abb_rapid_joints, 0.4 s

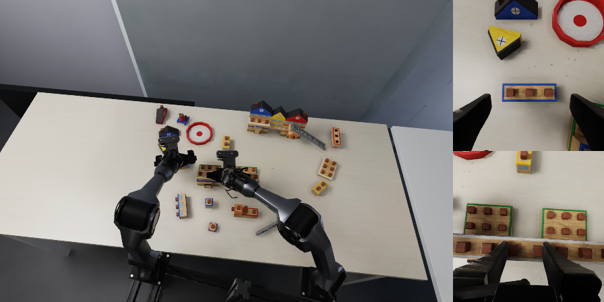R joints 60 122 -93 -25 50 63, 347 60 96, 49 4 -87, 6 -100 -1, 45. L joints -13 95 -58 16 30 -37, 392 279 91, 48 14 -87, 29 -96 0, 97. Camera -120 43 1056, 51 3 -86, 10 -99 3
T_ROB_R: MoveAbsJ [60.3,122.1,-93.4,-24.8,49.7,63.1], vmax, fine, tool0;
T_ROB_R: g_MoveTo 45.2;
T_ROB_L: MoveAbsJ [-13.3,95.0,-57.9,16.0,30.4,-37.4], vmax, fine, tool0;
T_ROB_L: g_MoveTo 97.3;

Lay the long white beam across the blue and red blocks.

T_ROB_R: MoveAbsJ [60.4,123.2,-93.5,-25.3,49.5,64.1], vmax, fine, tool0;
T_ROB_R: g_MoveTo 34.2;
T_ROB_L: g_MoveTo 97.4;
